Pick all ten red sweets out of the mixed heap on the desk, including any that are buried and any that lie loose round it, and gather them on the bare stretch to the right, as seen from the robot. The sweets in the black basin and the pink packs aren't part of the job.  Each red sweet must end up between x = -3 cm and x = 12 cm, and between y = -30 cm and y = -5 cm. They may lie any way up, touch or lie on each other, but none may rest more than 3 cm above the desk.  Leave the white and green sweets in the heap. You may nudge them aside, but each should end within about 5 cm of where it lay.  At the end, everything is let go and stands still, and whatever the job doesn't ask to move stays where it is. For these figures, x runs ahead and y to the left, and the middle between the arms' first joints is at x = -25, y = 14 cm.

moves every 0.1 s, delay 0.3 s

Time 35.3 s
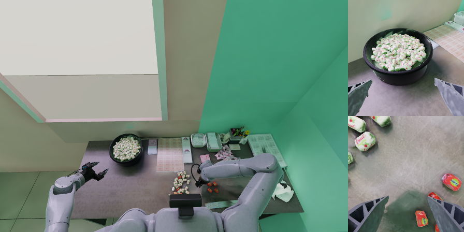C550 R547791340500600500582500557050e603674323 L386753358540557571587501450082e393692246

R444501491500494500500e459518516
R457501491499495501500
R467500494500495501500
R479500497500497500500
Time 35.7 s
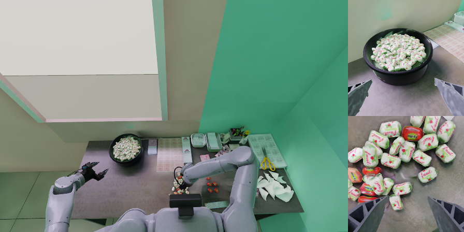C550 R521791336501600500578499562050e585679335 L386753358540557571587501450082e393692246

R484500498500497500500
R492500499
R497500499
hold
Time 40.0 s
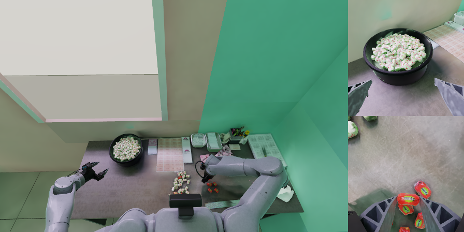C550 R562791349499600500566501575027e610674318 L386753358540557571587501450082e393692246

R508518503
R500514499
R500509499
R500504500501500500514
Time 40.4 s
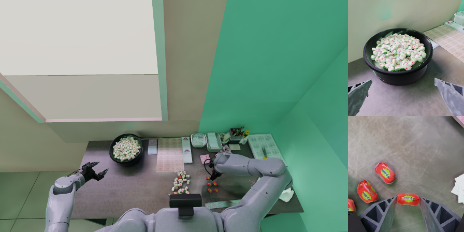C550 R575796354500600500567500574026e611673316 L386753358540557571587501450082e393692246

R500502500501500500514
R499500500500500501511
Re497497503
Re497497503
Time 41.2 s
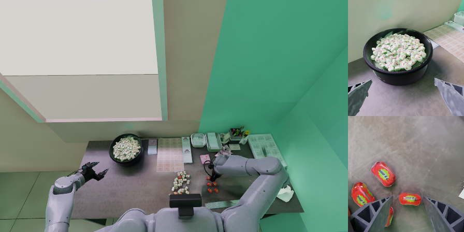C550 R575800353500600500567500574039e610674318 L386753358540557571587501450082e393692246

R499483500
R484479495
R470480489500499500500
R452488483
R442496479
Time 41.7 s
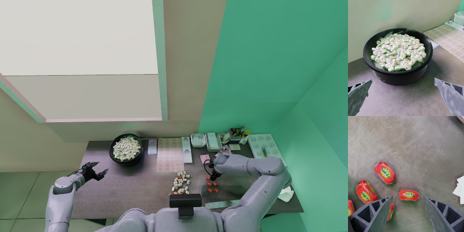C550 R574795353501600500567499574039e610672317 L386753358540557571587501450082e393692246

R438501474499497501500e470504527
R437502474499496501500e464505529
R438501476499495500500
R437501475499496500500
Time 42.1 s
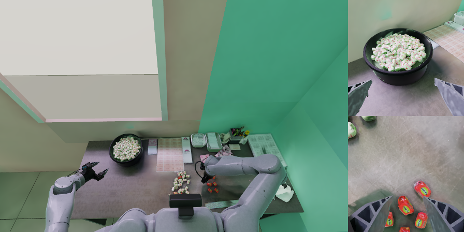C550 R556791347501600501568499574039e605672322 L386753358540557571587501450082e393692246

R438501474499496500500
R438501473499496501500
R444501477500497501500
R451501481
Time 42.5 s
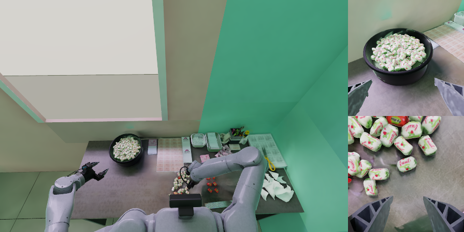C550 R531791339501600501565499576039e590675332 L386753358540557571587501450082e393692246

R462501485500497500500e470514507
R471501488500497500500e477513504
R481501491
R486501494
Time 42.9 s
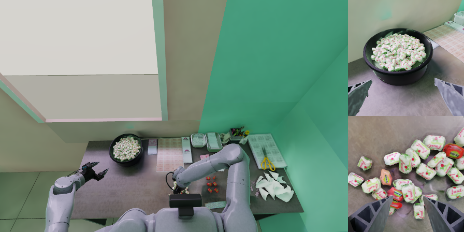C550 R510791331500600501563499578039e574680338 L386753358540557571587501450082e393692246

R493501497
R498501498
hold
hold
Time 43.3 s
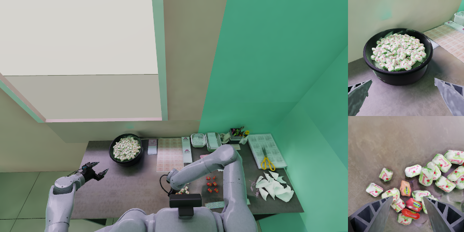C550 R503791328500600501562499579039e568683339 L386753358540557571587501450082e393692246

R500508500499497500490
R501515500499494500490
R502516499500494499494
R502514498500496499500
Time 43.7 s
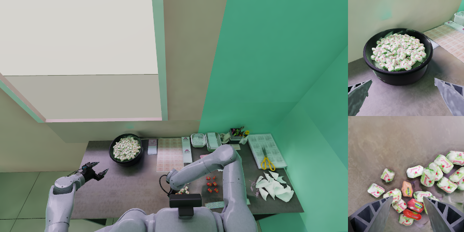C550 R503792328500600500561500579037e567683339 L386753358540557571587501450082e393692246

R501510498
R501509499
R501506499
R501505499
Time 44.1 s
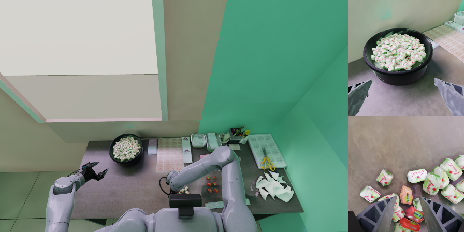C550 R503797328500600501555499583029e566686339 L386753358540557571587501450082e393692246

R500504499
R500504499
R500503499
R501503500
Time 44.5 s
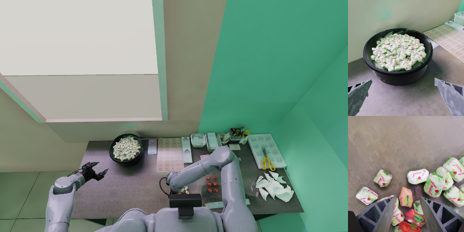C550 R503799328500600500555499583029e565688339 L386753358540557571587501450082e393692246

R501502500500500500471
R501501500500500500471
R500501499500500500485
R500501499500500500485
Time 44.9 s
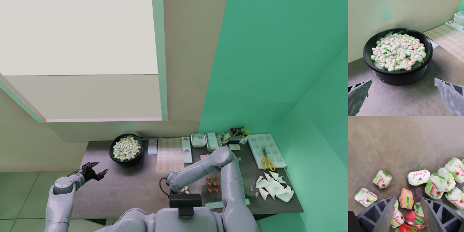C550 R503800328500600500555500584023e565688339 L386753358540557571587501450082e393692246

R500500499500500500485
R501493499
R501485500
R500478501
R499476502
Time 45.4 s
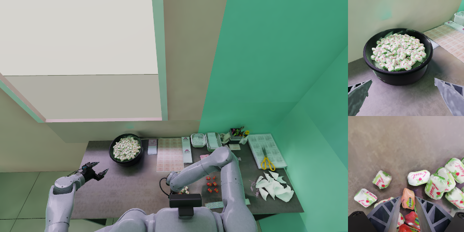C550 R503800327500600500555500584016e565688339 L386753358540557571587501450082e393692246

R499485502
R499494502
hold
hold
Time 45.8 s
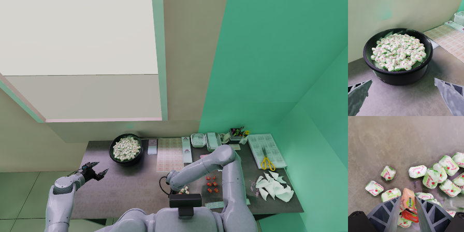C550 R503793327500600500555500583016e566684339 L386753358540557571587501450082e393692246

R510499502
R519499504
R534500507500502500490
R543499508
R554499510499503500490
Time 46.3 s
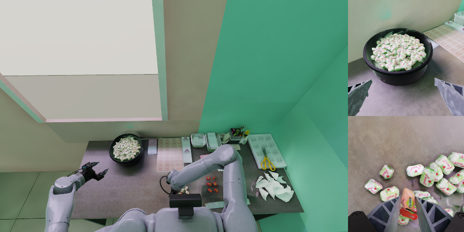C550 R505792328500600501555500584016e569682339 L386753358540557571587501450082e393692246

R559499511499503500490
R563499513500504499490
R563499512500504499490
R562499512500504500490e549491466
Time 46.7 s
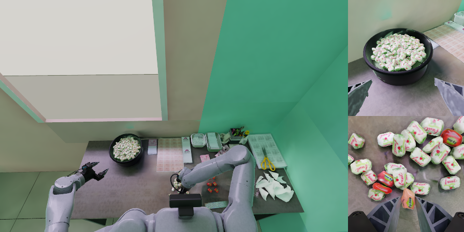C550 R523792331499600500555500583016e584679335 L386753358540557571587501450082e393692246

R562499512500504500490e545491464
R562499511500505500490
R563499513500505500490
R563499514501504500490
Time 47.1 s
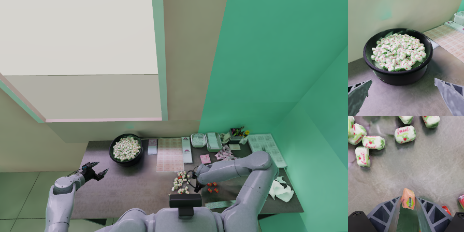C550 R547792336500600500557500582016e603674323 L386753358540557571587501450082e393692246

R563498514501504499490
R551505511501504500490e511493482
R540511511501504500490
R524515506
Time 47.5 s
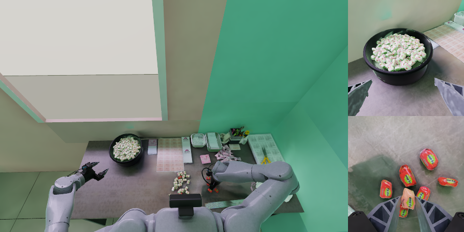C550 R572792340500600499560501580016e616671310 L386753358540557571587501450082e393692246

R510517504
R502514499
R501509500
R500504501500501500524
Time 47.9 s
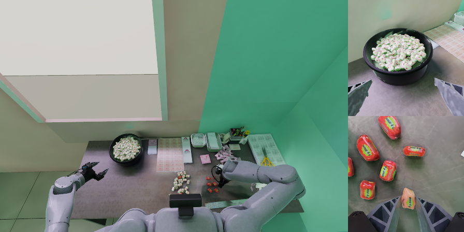C550 R586797343500600500563500578016e618670307 L386753358540557571587501450082e393692246

R500501501500501500524
R500500501501500500518
hold
hold
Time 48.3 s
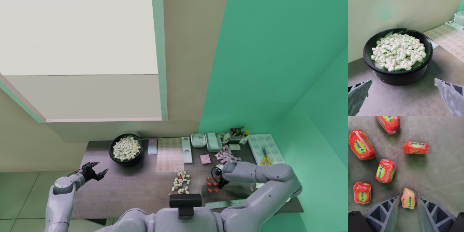C550 R586800342500600500563500578028e617672309 L386753358540557571587501450082e393692246

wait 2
R499491500
R499482500
R485478497500501500510
R472478493500501500510
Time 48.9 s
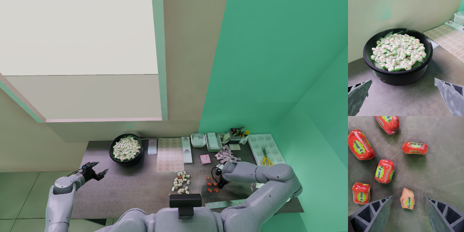C550 R586799343500600500563500578038e617672308 L386753358540557571587501450082e393692246

R453487488500500501506
R443496485
R438501479499499501500
R438501477
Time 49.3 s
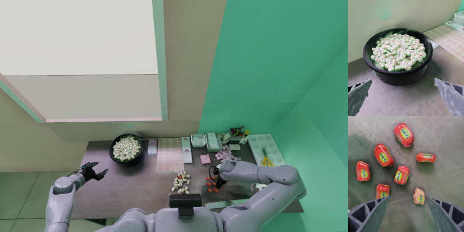C550 R578792341501600500565499576048e618670307 L386753358540557571587501450082e393692246

R437501478499499500500
R437501478
R437501478499499500500
R437501478
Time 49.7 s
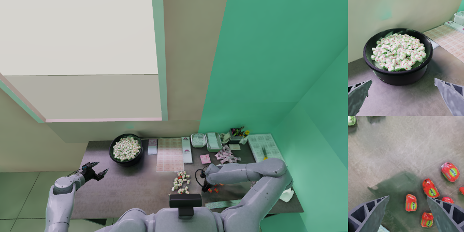C550 R555791334500600501567499574048e610673317 L386753358540557571587501450082e393692246

R443501480500499501500
R450501483
R462501487
R469501491500500500500
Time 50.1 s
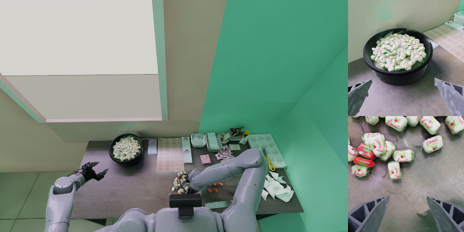C550 R530791326500600500568499573048e593679331 L386753358540557571587501450082e393692246

R480501494e484511505
R485500496e490509502
R493501497
R497501499
